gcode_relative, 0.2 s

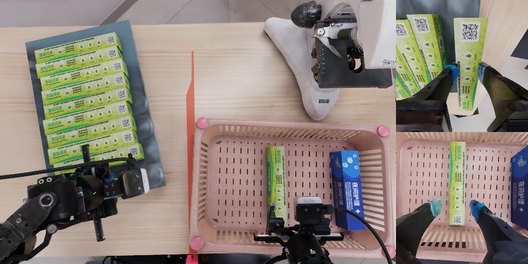R 207 -207 100, 56 -1 -83, -2 -100 0, 46. L 259 157 144, 1 -7 -100, -98 -20 0, 27. Camera 292 -18 714, 13 -1 -99, -3 -100 0

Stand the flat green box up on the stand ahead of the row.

T1 G91 G1 X0.0 Y0.0 Z0.0 A0.0 B0.0 C0.0 S44.7
T2 G91 G1 X0.0 Y0.0 Z0.0 A0.0 B0.0 C0.0 S0.0
